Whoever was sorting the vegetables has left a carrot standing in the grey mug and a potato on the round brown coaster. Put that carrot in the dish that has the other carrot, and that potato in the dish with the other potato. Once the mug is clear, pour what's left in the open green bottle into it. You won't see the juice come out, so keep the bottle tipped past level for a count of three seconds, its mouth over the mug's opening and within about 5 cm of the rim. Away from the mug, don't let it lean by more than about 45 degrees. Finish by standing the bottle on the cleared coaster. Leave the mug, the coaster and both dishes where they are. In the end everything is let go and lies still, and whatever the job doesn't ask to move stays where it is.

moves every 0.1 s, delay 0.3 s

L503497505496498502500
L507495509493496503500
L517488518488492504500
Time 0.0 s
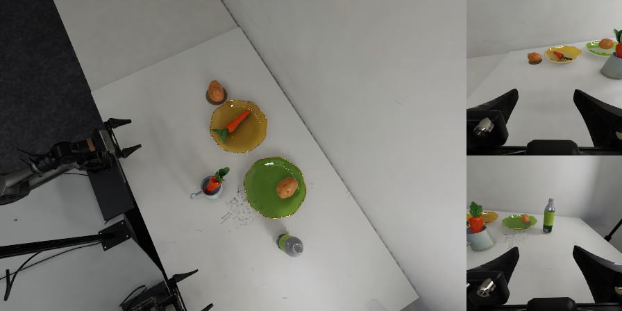C575 R479698195586525545548490413100 L406707326582536545543512411100

L526480524485490504500
L533479528484489504500
L537482529483488503500
L530488523487490502500
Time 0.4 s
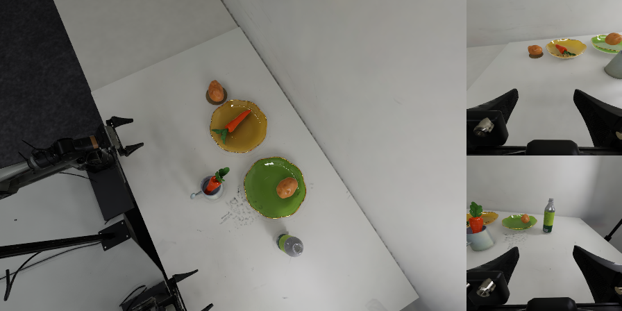C575 R479698195586525545548490413100 L408707329576547545547507412100

L530492523488489502500
L532494525488488503500
L531494524490488503500
L534495523491487502500
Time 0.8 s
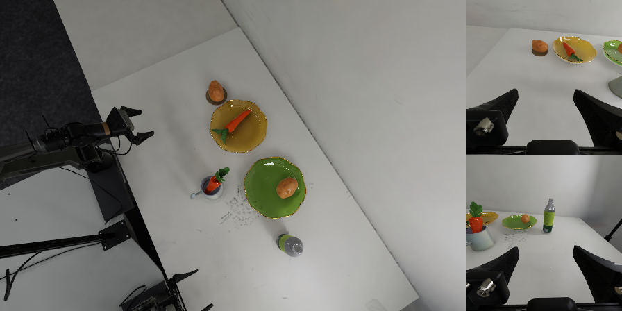C575 R479698195586525545548490413100 L418703336568559544557496418100

L535499523491486503500
L534500522492486503500
L535501522494485503500
L536502522495484502500
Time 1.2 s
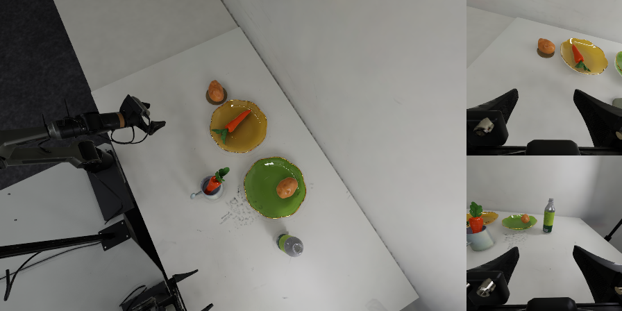C575 R479698195586525545548490413100 L428702344559567546568490428100

L536502521495484502500
L537504520496483501500
L539505519497483502500
L537506518498483501500
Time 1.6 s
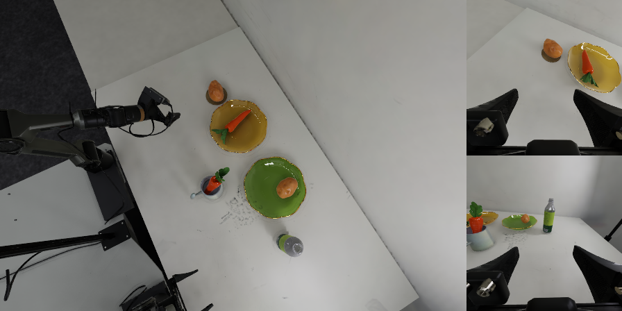C575 R479698195586525545548490413100 L439704352547573549580488441100

L537507518500482501500
L537509517500481501500
L534509515501482500500
L533510516501482500500
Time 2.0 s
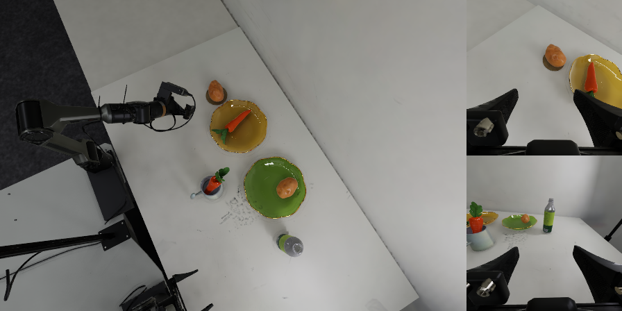C575 R479698195586525545548490413100 L452706358536576554589488457100

L533512518502480500500
L527510515502483500500
L523511515502483500500
L520510515503484500500
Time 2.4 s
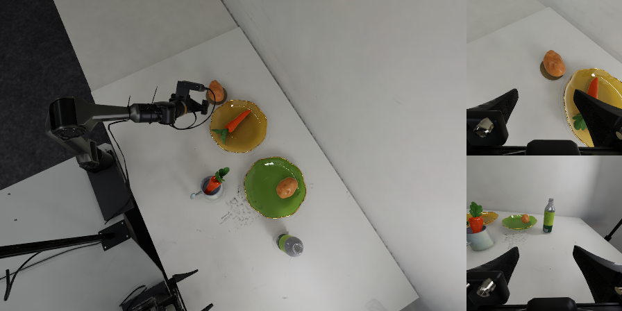C575 R479698195586525545548490413100 L464710363525576560596488475100

L519509515503485499500
L515508511502488499500
L511506509502490500500
L509505508502492500500
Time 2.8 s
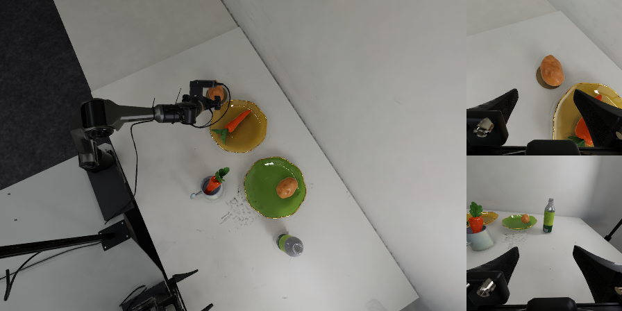C575 R479698195586525545548490413100 L473715369513575565599489492100

L507504506502493500500
L506504504501493499500
L505503504501494499500
L505503504501494499500
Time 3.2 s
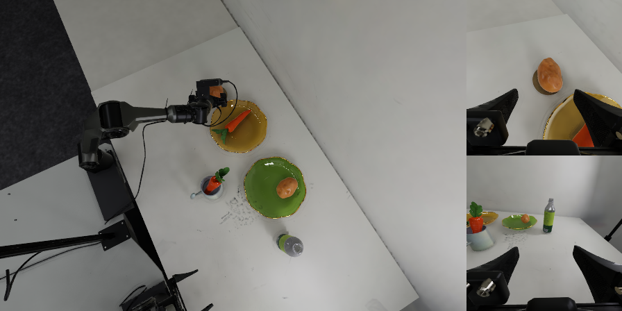C575 R479698195586525545548490413100 L477718372507573568599489502100

L505504504501494499500
L503503504501495500500
L501501502501496500500
hold
